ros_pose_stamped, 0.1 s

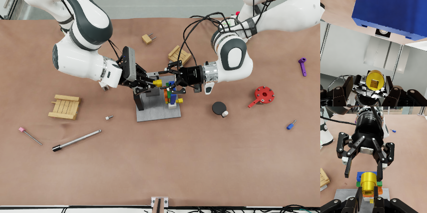R 489 -19 296, -9 76 -64, 99 11 -1, 24. L 476 21 295, 6 -98 -17, 96 11 -26, 62. Camera 827 30 932, -34 -2 -94, 0 100 -2
right_pose: {position: {x: 0.4895, y: -0.0187, z: 0.2964}, orientation: {x: -0.607, y: -0.673, z: -0.277, w: 0.319}}
right_gripper: {position: 0.0235}
left_pose: {position: {x: 0.4756, y: 0.0210, z: 0.2949}, orientation: {x: 0.444, y: 0.624, z: -0.500, w: 0.405}}
left_gripper: {position: 0.0624}

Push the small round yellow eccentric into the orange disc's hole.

right_pose: {position: {x: 0.4856, y: -0.0153, z: 0.2974}, orientation: {x: -0.605, y: -0.675, z: -0.276, w: 0.319}}
right_gripper: {position: 0.0000}
left_pose: {position: {x: 0.4806, y: 0.0265, z: 0.2922}, orientation: {x: 0.440, y: 0.629, z: -0.495, w: 0.407}}
